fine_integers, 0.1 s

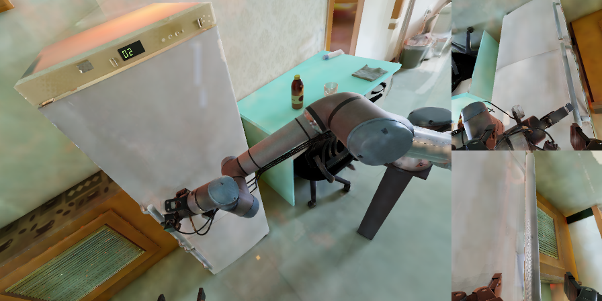R 530 385 201, 70 50 -50, -58 81 0, 76. L 243 472 303, 64 -57 -51, 67 75 0, 87. Camera 12 381 808, 62 -39 -68, -69 -67 -25
53039,38499,20140,-6438,20160,3748,7581,24294,47197,30300,7623,19893,-4316,8734

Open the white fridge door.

54174,39568,18955,-6424,20180,3726,4970,24297,47190,30310,7626,19893,-4305,8735
